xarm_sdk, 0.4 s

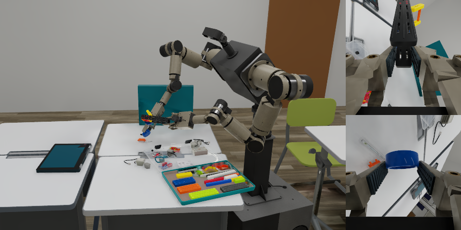R 531 -135 68, 64 34 -69, 40 61 68, 48. L 464 43 189, 44 -85 -29, -39 -48 79, 23. Camera 993 1618 833, -32 -88 -34, -94 34 0
right.set_servo_cartesian([531.2, -135.5, 67.9, 135.6, 14.6, 132.7])
right.set_gripper_position(545)
left.set_servo_cartesian([463.6, 42.7, 188.6, 110.3, -32.8, 16.4])
left.set_gripper_position(259)

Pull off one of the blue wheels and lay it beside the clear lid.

right.set_servo_cartesian([544.5, -129.5, 64.3, 140.0, 26.5, 144.8])
right.set_gripper_position(476)
left.set_servo_cartesian([464.1, 43.1, 189.0, 107.9, -16.3, 22.0])
left.set_gripper_position(0)
